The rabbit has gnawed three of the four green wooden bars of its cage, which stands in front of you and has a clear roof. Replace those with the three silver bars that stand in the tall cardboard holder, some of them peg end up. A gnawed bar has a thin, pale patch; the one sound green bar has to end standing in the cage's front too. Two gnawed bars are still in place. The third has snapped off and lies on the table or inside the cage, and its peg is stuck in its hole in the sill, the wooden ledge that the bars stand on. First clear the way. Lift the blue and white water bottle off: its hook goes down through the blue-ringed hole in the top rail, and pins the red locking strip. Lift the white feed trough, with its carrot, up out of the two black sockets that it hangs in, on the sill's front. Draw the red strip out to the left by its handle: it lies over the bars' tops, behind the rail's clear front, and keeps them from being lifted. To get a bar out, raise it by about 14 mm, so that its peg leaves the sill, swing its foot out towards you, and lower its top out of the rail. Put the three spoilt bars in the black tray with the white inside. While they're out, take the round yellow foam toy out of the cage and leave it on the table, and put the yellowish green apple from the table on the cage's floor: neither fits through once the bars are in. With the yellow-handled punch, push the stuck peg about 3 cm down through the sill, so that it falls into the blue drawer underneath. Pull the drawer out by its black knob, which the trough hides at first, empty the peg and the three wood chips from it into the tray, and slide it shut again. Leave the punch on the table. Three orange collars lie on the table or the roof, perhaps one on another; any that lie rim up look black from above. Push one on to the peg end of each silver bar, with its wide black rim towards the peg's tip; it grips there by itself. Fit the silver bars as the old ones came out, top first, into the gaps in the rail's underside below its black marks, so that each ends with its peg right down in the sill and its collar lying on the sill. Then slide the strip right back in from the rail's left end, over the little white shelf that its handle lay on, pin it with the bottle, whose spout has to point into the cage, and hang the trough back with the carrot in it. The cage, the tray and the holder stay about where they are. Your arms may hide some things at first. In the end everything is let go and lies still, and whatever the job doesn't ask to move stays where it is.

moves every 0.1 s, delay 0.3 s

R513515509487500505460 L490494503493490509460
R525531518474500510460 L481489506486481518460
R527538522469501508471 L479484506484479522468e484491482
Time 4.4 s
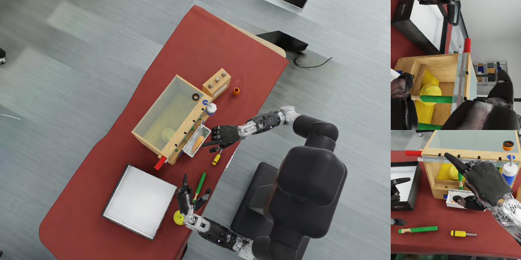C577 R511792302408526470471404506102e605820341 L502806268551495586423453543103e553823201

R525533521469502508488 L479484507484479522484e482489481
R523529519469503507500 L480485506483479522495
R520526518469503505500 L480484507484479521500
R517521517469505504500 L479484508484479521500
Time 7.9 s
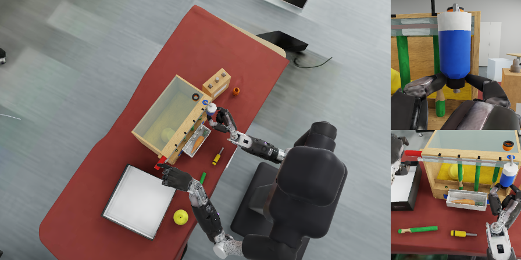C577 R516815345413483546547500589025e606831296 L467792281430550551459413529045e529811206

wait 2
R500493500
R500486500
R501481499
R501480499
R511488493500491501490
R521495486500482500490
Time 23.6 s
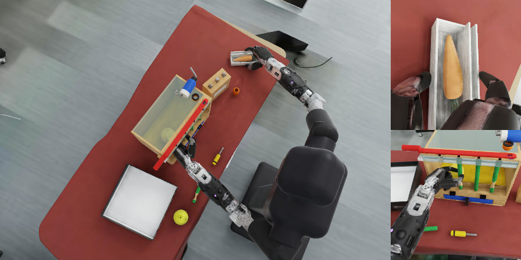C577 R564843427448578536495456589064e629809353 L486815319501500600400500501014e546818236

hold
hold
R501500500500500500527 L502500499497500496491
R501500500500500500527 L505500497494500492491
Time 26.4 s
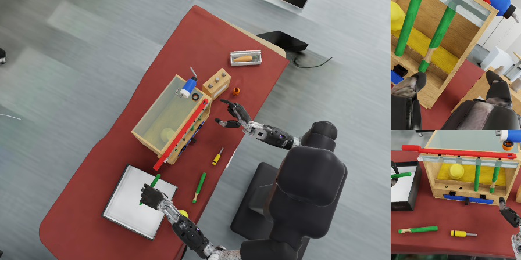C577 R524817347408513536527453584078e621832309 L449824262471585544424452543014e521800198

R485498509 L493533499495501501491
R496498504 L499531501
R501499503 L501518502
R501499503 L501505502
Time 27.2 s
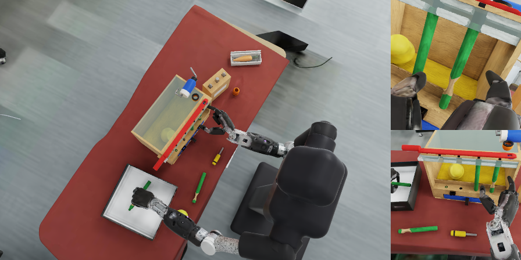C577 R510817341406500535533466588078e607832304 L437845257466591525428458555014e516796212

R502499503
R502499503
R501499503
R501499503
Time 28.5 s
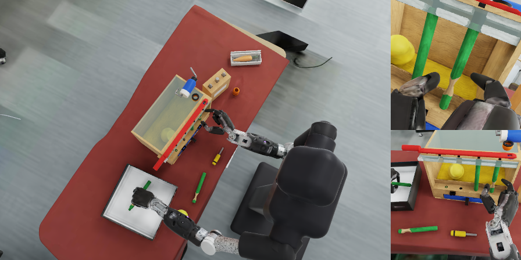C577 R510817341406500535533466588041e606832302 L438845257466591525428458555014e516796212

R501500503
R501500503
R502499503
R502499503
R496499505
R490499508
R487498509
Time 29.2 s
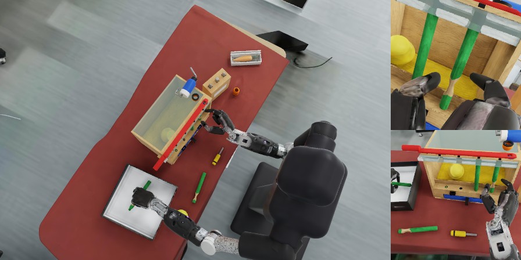C577 R510817341406500535533466588039e606832303 L438845257466591525428458555014e516796212

R487498509
R493498507
R499498504
R502499504
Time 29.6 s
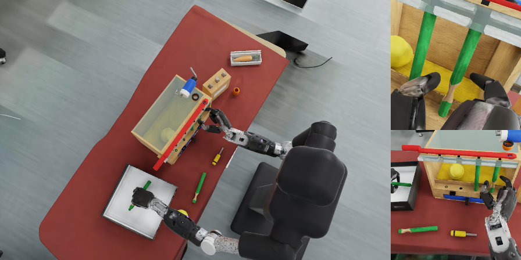C577 R505817343406501535532466588039e602831304 L438845257466591525428458555014e516796212

R502499503
R502499503
R502499503
R501499503
R501499503
R501499503
R501499503
R501499503
R501499503
R501499503
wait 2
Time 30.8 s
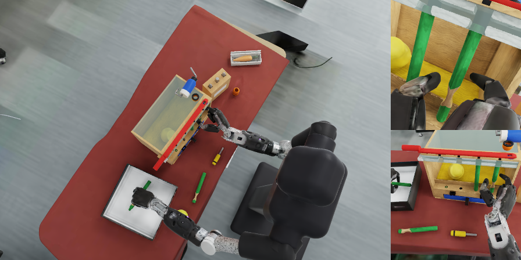C577 R504817343406501535533466588039e601831305 L438845257466591525428458555014e516796212

hold
hold
R500500500501501500465
R500500500501501500465
R501500501500500500489
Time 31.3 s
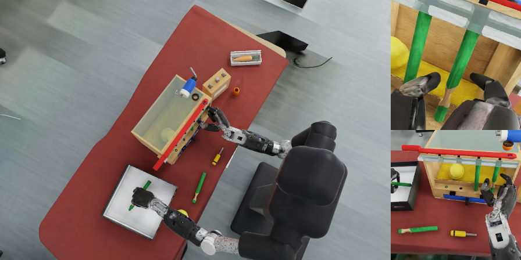C577 R504817344406500535533466588039e601831305 L438845257466591525428458555014e516796212

R501500500500500500489
R501500500500500500489
hold
hold
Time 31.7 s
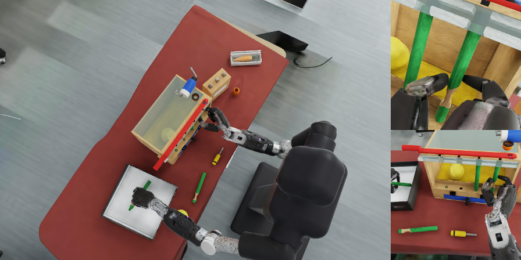C577 R504816344406500535533466588017e601831305 L438845257466591525428458555014e516796212

R500497500
R500493501
R500491501
R500489500
R500494500
R500498499
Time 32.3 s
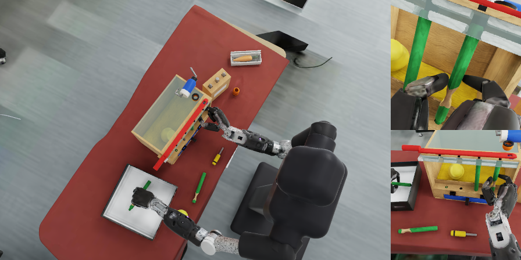C577 R504815344406500535533466588017e601831305 L438845257466591525428458555014e516796212

hold
hold
R502500497498500496490 L500500500500500500525
R504500496495500492490 L500499500500500500525
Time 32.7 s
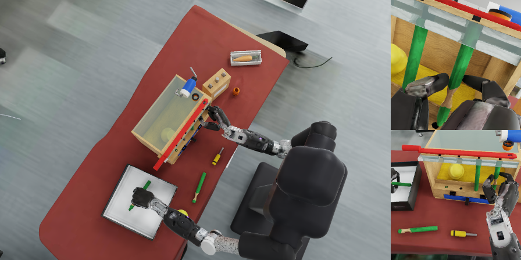C577 R504813344407500536533466588017e601831305 L438845257466591525428458555014e516796212

R505502495493500491490 L500485499500500500512
R505503494493500491490 L501472498500500500505
R506509494494500492490 L505465499500501503500
R506514494494500493490 L511465501500502504500
R508517492496498494490 L528472510500507511500
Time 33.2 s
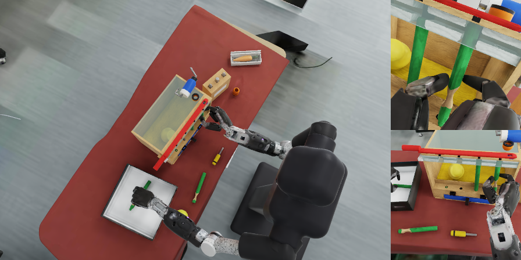C577 R506813343407513535530469590017e602831304 L438841258467591525428458555026e516796210

R510516490498496497490 L542478519500512517500
R520510483499487498490 L550485522500514518500
R530503478500479498490 L549485521501514518500
R530501473503475492490 L551486521501514518500
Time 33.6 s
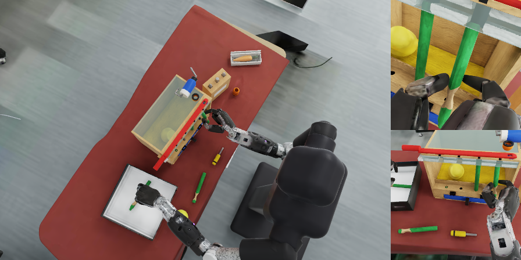C577 R509818341409524533526473593017e606831303 L446827262457586529438449559026e518797199

R524501470505473486490 L551487520502514519500
R519499470507472484490 L551488520502515518500
R516499471508473483490 L552490520502515518500
R515498471509474483490 L552490521503515519500
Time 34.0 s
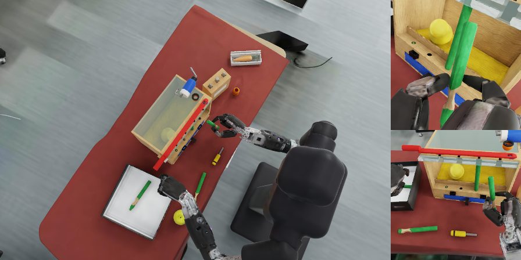C577 R520820330405532503493471595016e621831310 L467819271441570541468434568026e524801190

R514497471509473483490 L553492521504515519500
R508498485505485491490e495493519 L553492521505515519500
R501498497501497499490e498502496 L553493521505515518500
L553493522506515519500
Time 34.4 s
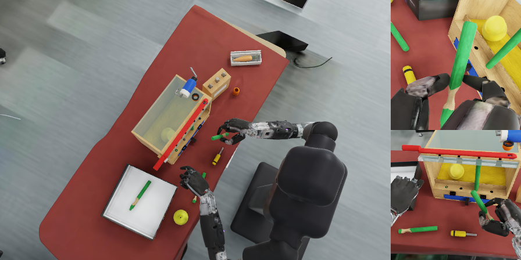C577 R527820317423557471448469579016e627827328 L488814280434549557504427568026e528803187

L553493523507516520500
L553493524507516521500
L552492524507515521500e510517518
L530495527505511514500e509516523
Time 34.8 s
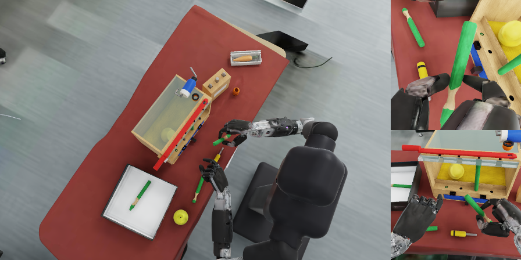C577 R528819315428561467440469574016e626826332 L510811289438524575541429557026e529806189

Re500504491 L507499530503506506500
Re500504491 L499498519502502503500
L500498506
hold
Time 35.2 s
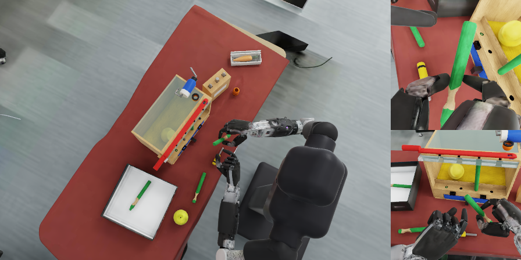C577 R528819315428561467440469574016e626826331 L526808300450503586567438541026e532811196

hold
L495501507503498500507
L490502513506496500507
L490501516506496500505
L490501517506496501500e515513520
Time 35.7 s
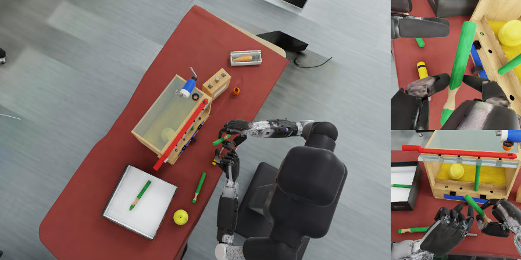C577 R528819315428561467440470574016e626827329 L525808303450500587568439539027e531812201

L494500510504497501500e514511512
L499502502
hold
hold
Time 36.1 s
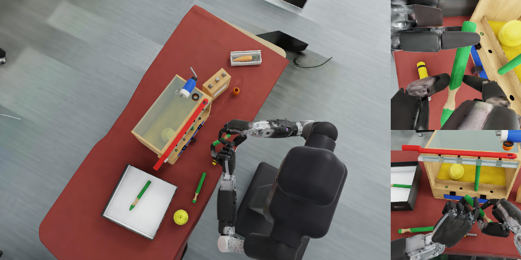C577 R528819315428561467440470574016e626827329 L521808309446492583567436538030e534815208

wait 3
L500500500500500500465
L500500500500500500465
L500500500500500500492
L500500500500500500491
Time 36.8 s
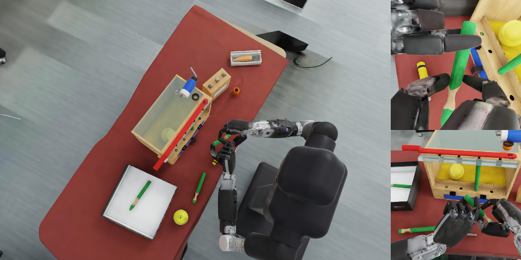C577 R528819315428561467440470574016e626827329 L521809310445492583566436538022e536816209

L500500500500500500491
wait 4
R500500500500500500540
R500500500500500500540
R500500500500500500540
R500500500500500500540 Le511507500
R508493504500500500535 Le513508500
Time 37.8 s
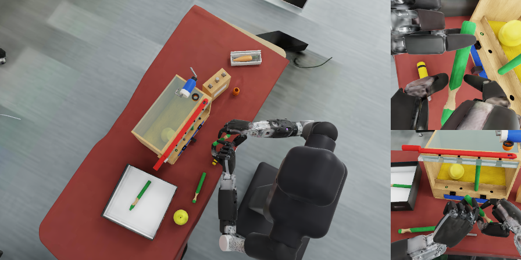C577 R528819315428561467440470574031e626827329 L521809310445492583566436538014e536816209

R516487507500500500518e512498498
R512487506511497502507e508495507 L485506485503500491491
R504488502521494505500 L470513471505500482491
R492494495527491506500 L458516463504498478491
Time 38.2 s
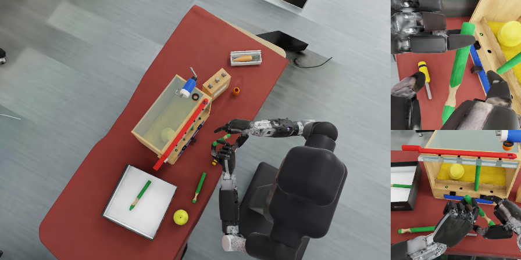C577 R530817316428561466440469574082e627826330 L521809310444492583566436539014e539818208

R483500491531490507500 L455514464503498477491e509500476
R480503490532490507500 L454511463501497477491e508498477
R480503489532490507500 L455510461500496476491
R480503489532490507500 L455507459498496477491
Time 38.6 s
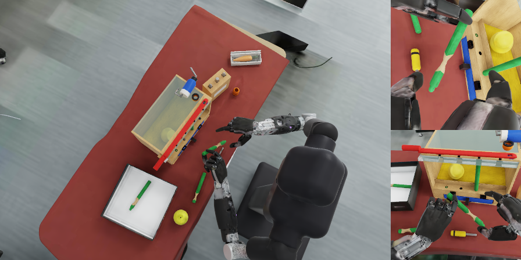C577 R530814316426564480437444554084e626823337 L508814298443503582546418534014e540817200

R480503490532490506500 L455506459497496477491
R480502490533490506500 L456504459495496477491
R480503490533490507500 L457503458494496477491
R480503490532490507500 L456502458492495478491
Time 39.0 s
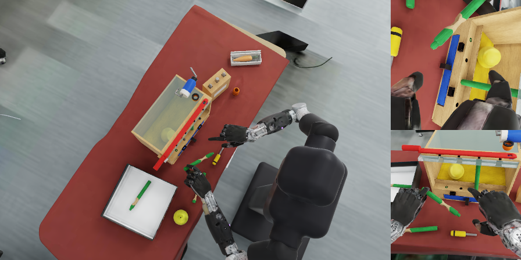C577 R522815311421561500440421511084e615818346 L489818282444525579511408536014e541815191

R479503490532490507500 L455503458491495479491
R479503491532490507500 L456502459490494480491
R480503490532490507500 L455503459488492480491
R480503490532490507500 L455506460486491481491
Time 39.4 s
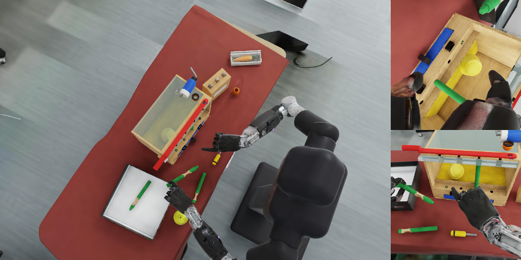C577 R513816307414548515450422463085e603812351 L470820265453551572476414545014e536809184

R479503490532490507500 L454508462485490483491
R479502490532490507500 L454516468483486487491
R479502489532490507500 L454522474480483491491
R477503492533491507500 L470530488485488495491
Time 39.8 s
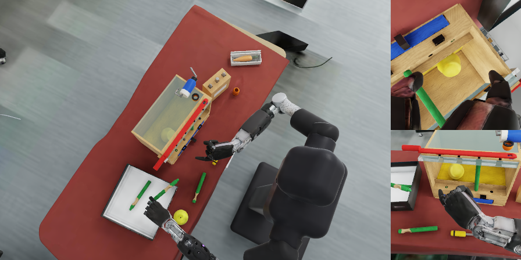C577 R505818303407530520465445424085e591806352 L452824248466577554446437555014e528801184

R475503494533492507500 L483532499492493499491
R469501509521501504500 L493534502497497500491
R463500523510509501500 L498530503
R464500530504515500500 L501517502
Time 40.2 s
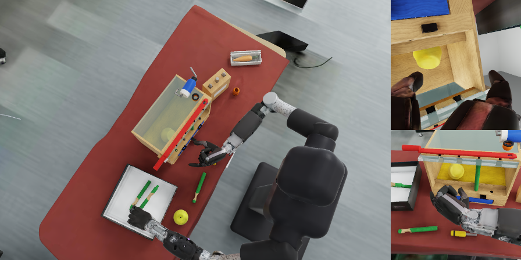C577 R495819299402511517482486403085e580800351 L437835238467590528428457555014e519796194

R467501530501518501500 L501504502
R478506526500526501500
R486510523500533500500
R493507510500518500500
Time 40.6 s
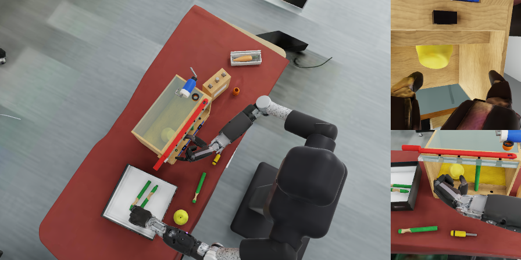C577 R481820308406506532468500405085e572797345 L436845238467591526427458554014e518797200

R498501502500504500500
R499499502
hold
hold
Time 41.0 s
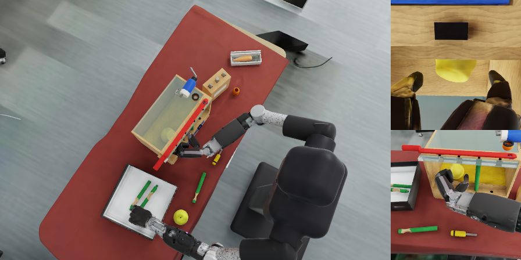C577 R476823315420506560440500420085e567800337 L436845239467591526427458554014e518797200

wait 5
R496501503
R491503507
R489504508
R489504508
R489504507
R489504507
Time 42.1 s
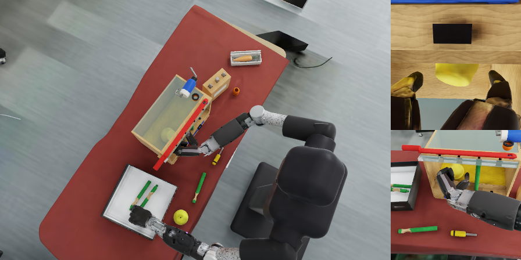C577 R474824318421506561439500420085e566799336 L436845239467591526428458554014e518797200

R494502504
hold
hold
hold
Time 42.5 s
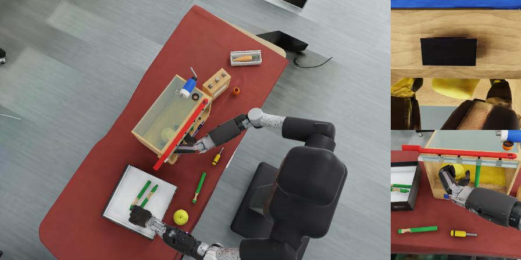C577 R469825321421506561439500421085e564799333 L436845239467591526428458554014e518797200

R500500500500500500460 L500501500500500500525
R500500500500500500460 L500501500500500500525
R500500500500500500460 L501487499500500500512
R500500500500500500460 L502473498500500499505
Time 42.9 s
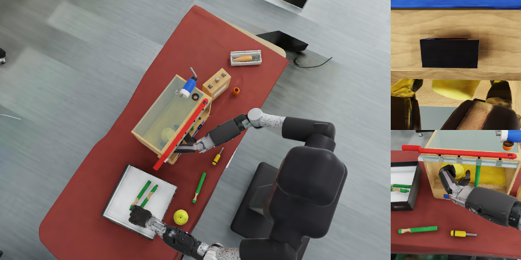C577 R469825321421506561439500421076e564799333 L436845239466591526428458555014e518797200

R500493500500500500460 L506466497
R500486500500500500460 L510465498501499498500
R505485496500497501490 L528470504506500492500
R511489490500493501490 L543475509509500487500
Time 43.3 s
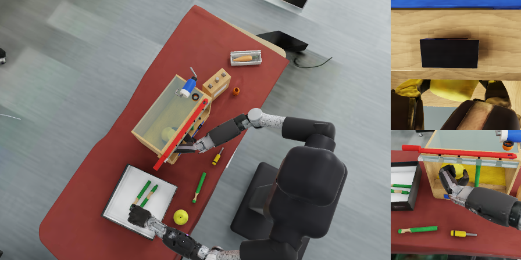C577 R469825321421506561439500420055e564798333 L437837239467591526428458555026e519796196

R522496482501488500490 L551484510509500485500
R529500475501484499490 L553488509509500486500
R532503471500481499490 L555497509509500486500
R533502470500480500490 L555503509509499486500e520503477
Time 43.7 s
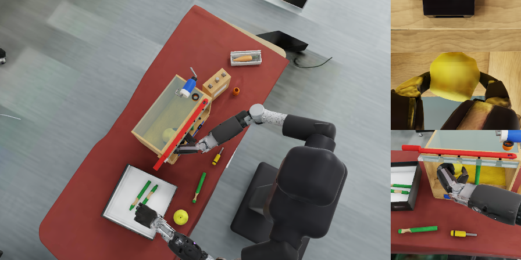C577 R472819317416505554446499416055e566797338 L450825242480591535422463551026e523796186

R535503471500481500490 L555511511509498486500e520503480
R536502471500481499490 L553516511508497487500
R538506498499492497490 L553520515509496487500
R540510525499503496490 L552521518509496487500
